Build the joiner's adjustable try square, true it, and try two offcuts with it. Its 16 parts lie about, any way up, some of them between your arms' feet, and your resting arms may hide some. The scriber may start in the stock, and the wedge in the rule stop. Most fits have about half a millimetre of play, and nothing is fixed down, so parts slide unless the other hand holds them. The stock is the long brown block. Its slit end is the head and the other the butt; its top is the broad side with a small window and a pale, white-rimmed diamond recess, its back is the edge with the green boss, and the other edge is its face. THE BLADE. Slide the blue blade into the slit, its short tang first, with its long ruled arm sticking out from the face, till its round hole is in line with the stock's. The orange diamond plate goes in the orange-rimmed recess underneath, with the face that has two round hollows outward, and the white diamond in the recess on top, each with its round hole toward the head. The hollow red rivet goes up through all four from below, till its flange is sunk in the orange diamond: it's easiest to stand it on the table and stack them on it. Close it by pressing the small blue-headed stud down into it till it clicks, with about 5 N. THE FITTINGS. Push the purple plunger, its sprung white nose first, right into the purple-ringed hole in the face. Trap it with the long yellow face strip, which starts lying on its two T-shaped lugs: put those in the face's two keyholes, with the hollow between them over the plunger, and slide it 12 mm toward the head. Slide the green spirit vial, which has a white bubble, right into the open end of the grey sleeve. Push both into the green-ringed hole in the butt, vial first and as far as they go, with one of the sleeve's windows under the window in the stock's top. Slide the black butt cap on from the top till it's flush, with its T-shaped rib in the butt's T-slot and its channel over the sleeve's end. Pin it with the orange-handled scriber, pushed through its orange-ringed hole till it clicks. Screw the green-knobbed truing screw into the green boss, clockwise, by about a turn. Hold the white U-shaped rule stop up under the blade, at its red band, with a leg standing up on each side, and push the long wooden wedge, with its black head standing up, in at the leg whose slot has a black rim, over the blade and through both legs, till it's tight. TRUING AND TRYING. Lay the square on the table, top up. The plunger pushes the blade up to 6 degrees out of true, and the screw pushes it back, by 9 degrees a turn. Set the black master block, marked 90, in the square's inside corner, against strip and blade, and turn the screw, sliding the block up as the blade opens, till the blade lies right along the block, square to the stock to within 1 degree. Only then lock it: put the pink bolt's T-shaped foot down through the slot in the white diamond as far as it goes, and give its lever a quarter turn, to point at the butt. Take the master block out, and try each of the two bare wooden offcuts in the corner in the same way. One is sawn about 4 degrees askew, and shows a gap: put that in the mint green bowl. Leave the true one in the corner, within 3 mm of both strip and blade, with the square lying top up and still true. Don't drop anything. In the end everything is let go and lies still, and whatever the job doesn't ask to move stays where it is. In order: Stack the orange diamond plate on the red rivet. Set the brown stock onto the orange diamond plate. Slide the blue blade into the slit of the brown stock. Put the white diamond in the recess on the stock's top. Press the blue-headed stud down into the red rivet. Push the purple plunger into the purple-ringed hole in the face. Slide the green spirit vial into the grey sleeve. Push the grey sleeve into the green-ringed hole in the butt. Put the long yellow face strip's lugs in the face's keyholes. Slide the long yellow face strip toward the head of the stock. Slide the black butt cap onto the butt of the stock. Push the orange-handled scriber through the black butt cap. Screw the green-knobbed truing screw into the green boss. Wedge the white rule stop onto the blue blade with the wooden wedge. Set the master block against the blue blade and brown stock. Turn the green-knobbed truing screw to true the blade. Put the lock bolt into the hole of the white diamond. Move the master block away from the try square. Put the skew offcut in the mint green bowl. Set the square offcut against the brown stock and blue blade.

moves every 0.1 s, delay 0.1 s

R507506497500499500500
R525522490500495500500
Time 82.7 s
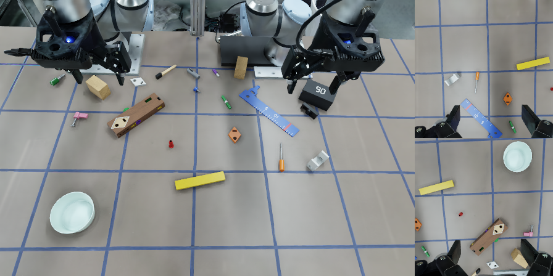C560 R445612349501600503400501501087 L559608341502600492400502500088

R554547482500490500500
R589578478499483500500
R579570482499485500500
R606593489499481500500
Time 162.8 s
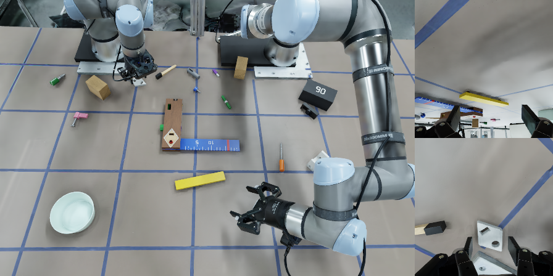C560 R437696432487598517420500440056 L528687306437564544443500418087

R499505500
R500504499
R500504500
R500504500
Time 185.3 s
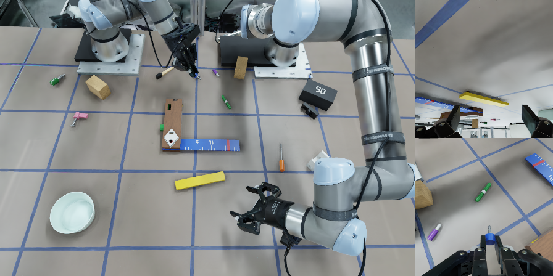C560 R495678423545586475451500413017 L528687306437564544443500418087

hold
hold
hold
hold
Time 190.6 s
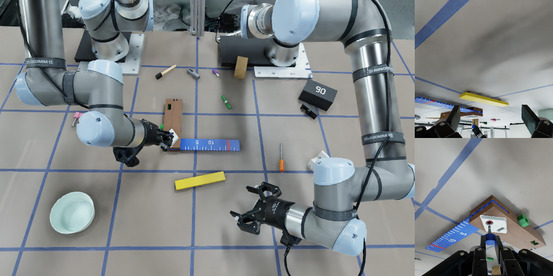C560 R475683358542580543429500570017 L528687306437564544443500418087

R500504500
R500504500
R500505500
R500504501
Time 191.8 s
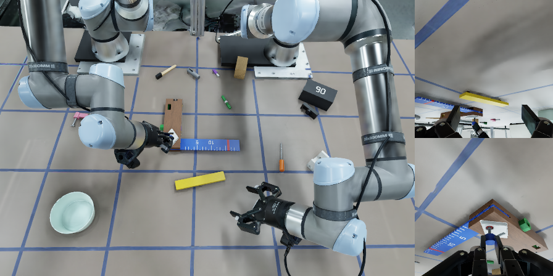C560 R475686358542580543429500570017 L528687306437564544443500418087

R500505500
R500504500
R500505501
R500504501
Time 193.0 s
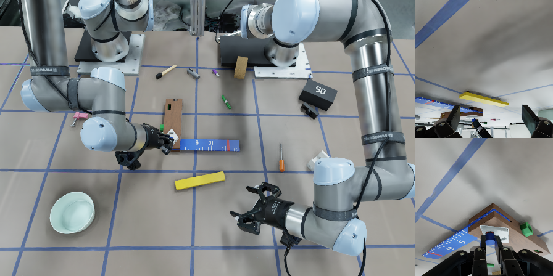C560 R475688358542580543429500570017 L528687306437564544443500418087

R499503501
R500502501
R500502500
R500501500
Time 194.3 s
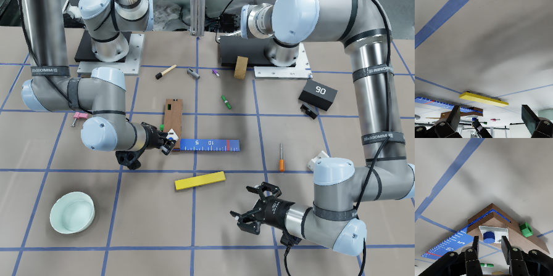C560 R475688359542580543429500570037 L528687306437564544443500418087

R500442499499500500540
R500457500499500500540
R500474500500500500536
R500486500500500500522
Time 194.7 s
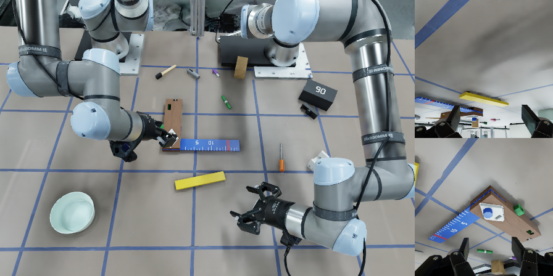C560 R475674359542580543429501570077 L528687306437564544443500418087

R500492500500500500510
R500495499500500500510
R500497499
R501498499
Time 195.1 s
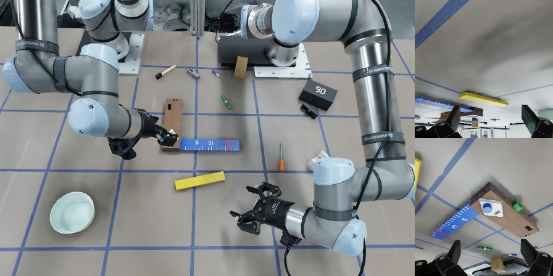C560 R475672359542580543429500570087 L528687306437564544443500418087

hold
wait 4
R498503501500501500500
R495509502500507500500
R490517505500514500500
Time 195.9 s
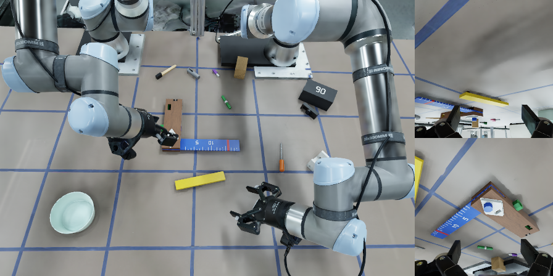C560 R475672358542580542429501570087 L528687306437564544443500418087

R483525509500524500500
R479531514500532499500
R476535520500538498500
R475535526501542496500
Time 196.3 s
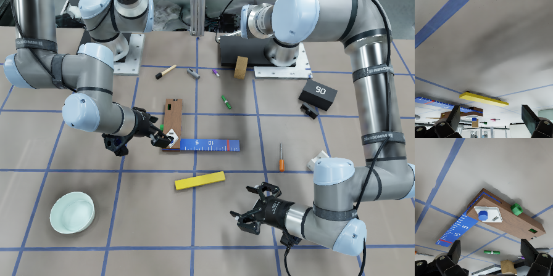C560 R472677360549580534442501581087 L528687306437564544443500418087

R476533532502544495500
R479528536502543494500
R483522537503539494500
R487516534502533494500
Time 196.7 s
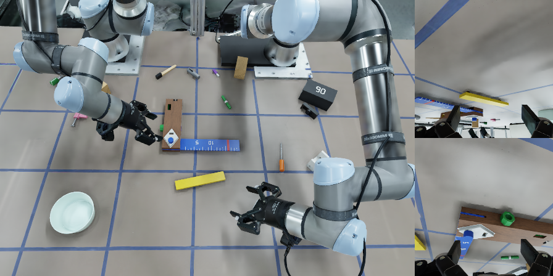C560 R466686368562577513478501598087 L528687306437564544443500418087

R491511527502525495500
R495506518501516497500
R497504511501509498500
R498502506501505499500
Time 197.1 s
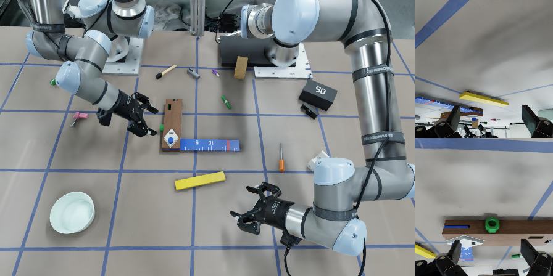C560 R464689374566575501497500600087 L528687306437564544443500418087

R499501503
hold
hold
hold
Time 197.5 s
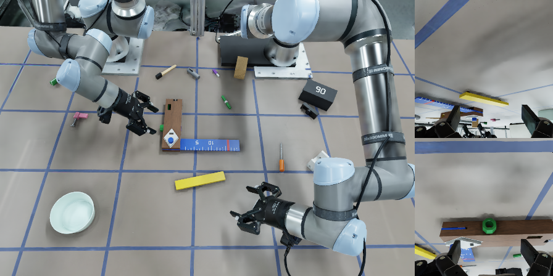C560 R464689375567575500499500600087 L528687306437564544443500418087

R499503500500500500468
R499506500500500500468
R499509500500500500468
R500511500
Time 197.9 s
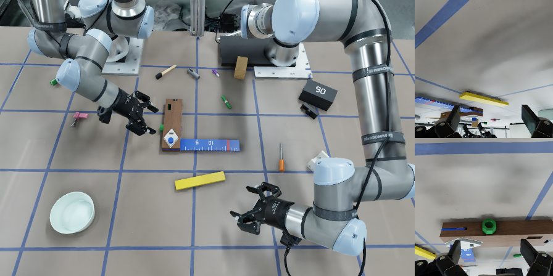C560 R464689375567575500500500600079 L528687306437564544443500418087

R500510500500499500483
R500509500
R500509500
R500509500
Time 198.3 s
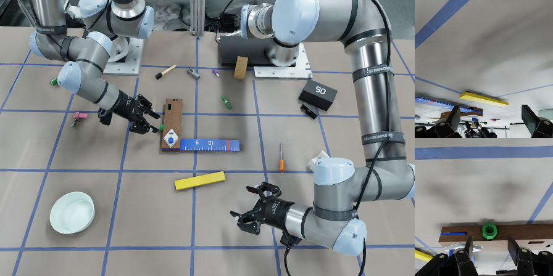C560 R464691375567575500500500600055 L528687306437564544443500418087

R501508501
R501508501
R502508501
R502507500
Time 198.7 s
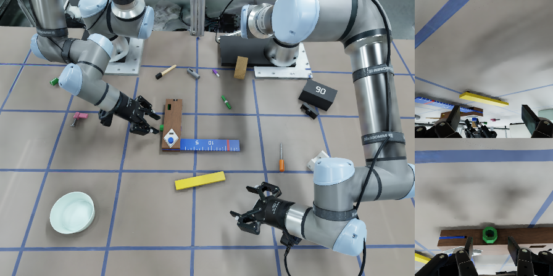C560 R464693375567575500499500600055 L528687306437564544443500418087

R503506500
R503505500
R503505501
R503504501
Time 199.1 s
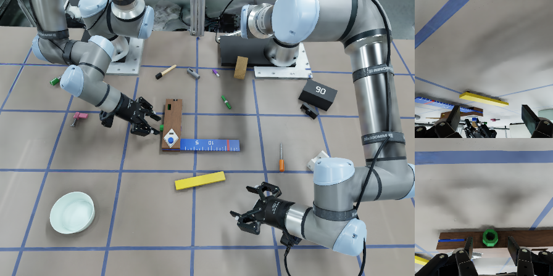C560 R464695375567575500499500600055 L528687306437564544443500418087

R504504501
R504504501
R504504501
R503504500
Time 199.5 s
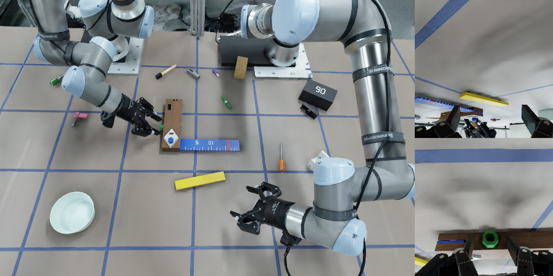C560 R465695375567575500499500600055 L528687306437564544443500418087

R503504500
R503504500
R503504500
R504504501
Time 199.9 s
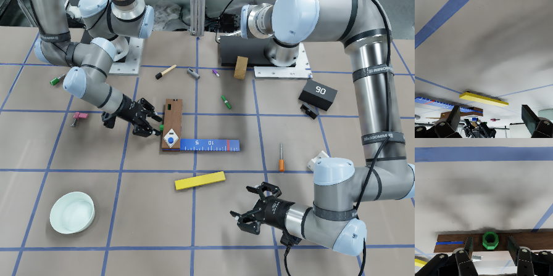C560 R465696375567575500499500600055 L528687306437564544443500418087

R503503501
R502502501
R502502501
hold
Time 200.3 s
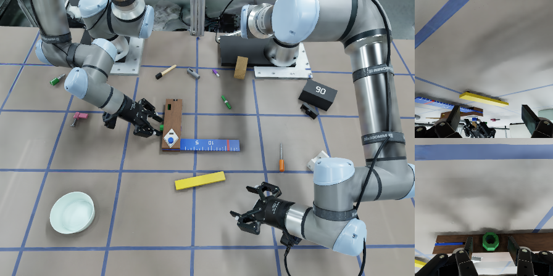C560 R466697375567575500499500600055 L528687306437564544443500418087

hold
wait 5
L498500503500501499500
L491499510500502498500
L479498522499504496500
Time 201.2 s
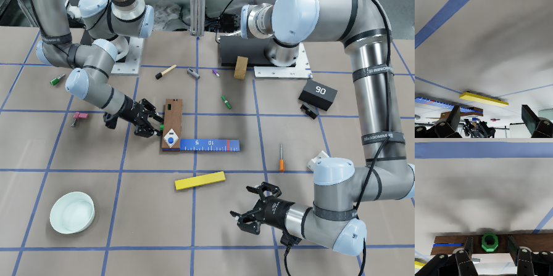C560 R466697375567575501499500600055 L528687306438565544442500418087

L466496537498507493500
L453494553497510490500
L443494571496512487500
L436494588495514484500
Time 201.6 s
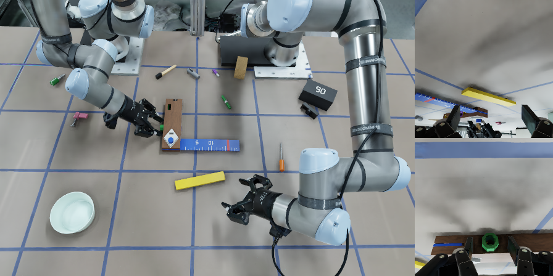C560 R466697375567575501499500600055 L520687316445569547437503422087

L433494606493515482500
L448495586494512486500
L450496597492512485500
L454498609490513484500
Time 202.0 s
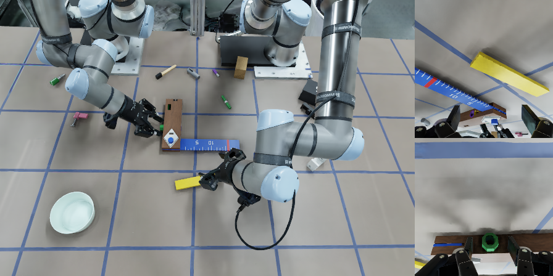C560 R466697375567575501499500600055 L505685339460578549430508429087

L457500629487514482500
L468500605489511486500
L474502616487511486500
L483504624485511486500
